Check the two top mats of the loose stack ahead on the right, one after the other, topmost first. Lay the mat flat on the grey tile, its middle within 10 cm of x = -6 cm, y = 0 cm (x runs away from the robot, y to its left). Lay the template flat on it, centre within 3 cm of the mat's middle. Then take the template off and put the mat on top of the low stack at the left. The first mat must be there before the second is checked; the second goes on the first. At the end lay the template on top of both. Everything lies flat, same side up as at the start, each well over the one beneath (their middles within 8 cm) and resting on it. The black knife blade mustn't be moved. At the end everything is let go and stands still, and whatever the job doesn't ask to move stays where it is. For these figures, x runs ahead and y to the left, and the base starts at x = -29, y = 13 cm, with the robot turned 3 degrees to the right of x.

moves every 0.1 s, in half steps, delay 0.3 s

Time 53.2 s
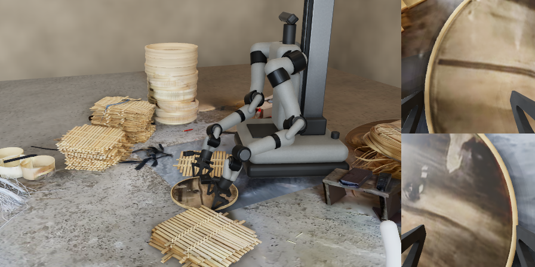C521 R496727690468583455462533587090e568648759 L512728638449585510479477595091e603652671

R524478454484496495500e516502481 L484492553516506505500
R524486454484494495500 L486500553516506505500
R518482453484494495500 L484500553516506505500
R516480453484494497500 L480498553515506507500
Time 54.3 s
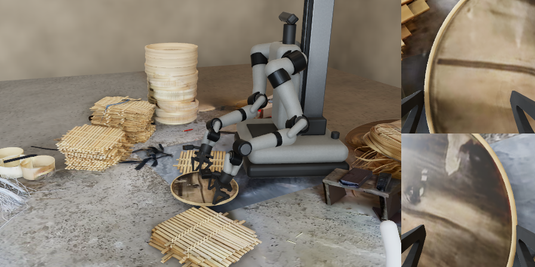C521 R496721690467583454463533587090e572650759 L512723638449585510479476595091e605652671

R524486454484494495500e494498504 L486500553516506505500e499506508
R521482494486496497500 L479496593516510505500
R517482493486496497500e512514523 L477494592515510507500e502514522
R516486481488496497500e501506514 L478498580515510507500e501510516
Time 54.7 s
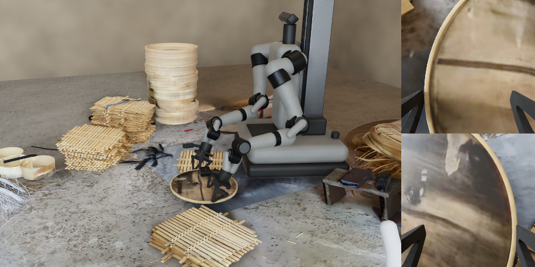C521 R495721694467583455464533587090e573652762 L511723642449586510480477595091e606653673

R521484494484498495500 L481498593516510505500
R519478544484502497500 L475492643514514505500
R517482586486504497500 L472490684516518505500
R527492594488504495500 L476492693518518503500
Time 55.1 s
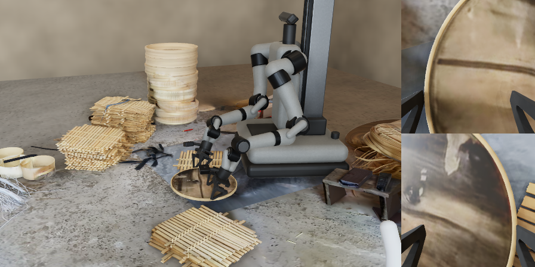C521 R496720700466583455465533588090e575654768 L510722648449585511482476595091e606655675

R533494585486504495500 L481494683518516503500
R536492581484504497500e565520541 L482490679516516503500
R536494581482504497500e565516537 L486490679516518503500
R540498579484504497500 L490492680516518503500
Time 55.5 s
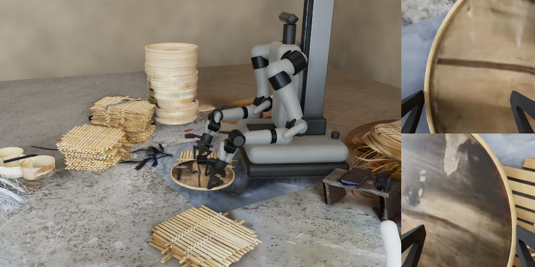C521 R495719724462583459472532590090e583659780 L507721672450585515489476596091e608658683

R540500577484504497500 L494494678516518503500
R539500571482504497500 L494494674516518503500
R537502565482502497500 L497494668516518503500
R529514534482498497500 L499510638514512503500
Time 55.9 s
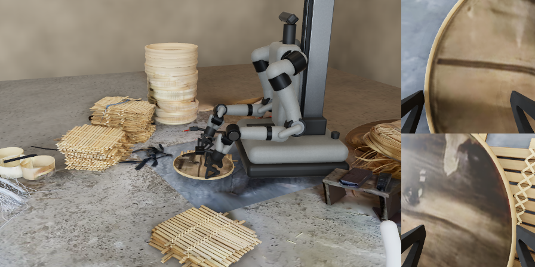C521 R498719752458583463480532593090e594661790 L506721698452585519497476597091e607661692

R523526510482496499500 L501522614514508501500e496506552
R516524479480494498500 L503524585514506501500e499506542
R512518471482494499500 L504516577518506501500
R505504462482494501500 L502504556518506501500
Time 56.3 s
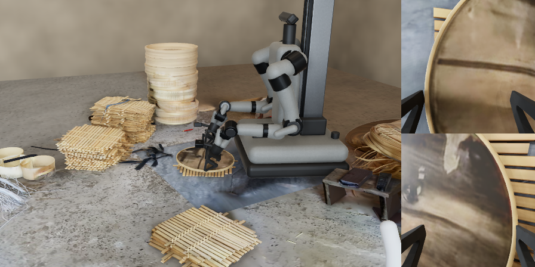C521 R503722773457583465485531594091e601661799 L505723719452585522504477597091e606662699

R501494464484494503500 L502496548518506501500
R500490480484494501500 L502494526516506501500
R500492496484496501500 L504496504516506501500
R501496516488496501500 L503498486512506501500
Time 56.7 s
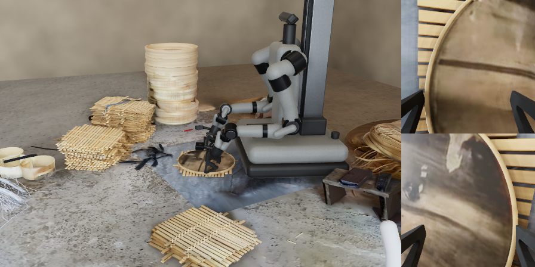C521 R505727777458583464485533593091e602660802 L505727723453585522503476597091e606662703

R499500534494498500500 L503500466506504500500
R499502542 L503500456
R497502544 L502498452
R498502520 L504500478
